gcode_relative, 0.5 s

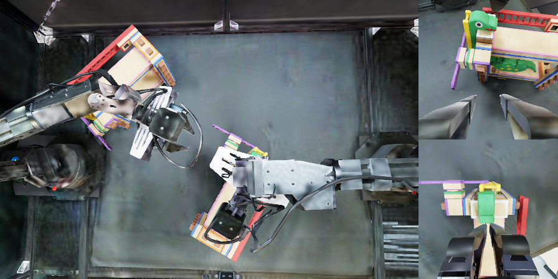R -14 -46 259, 1 -2 -100, -49 -87 1, 2. L 58 90 246, -30 -62 -72, -92 38 5, 27. Camera -6 5 862, 10 6 -99, 0 -100 -6

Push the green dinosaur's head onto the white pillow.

T1 G91 G1 X0.6 Y-42.8 Z35.0 A3.6 B0.7 C-5.8 S1.3
T2 G91 G1 X-36.6 Y42.9 Z24.6 A1.6 B-1.7 C8.2 S28.2
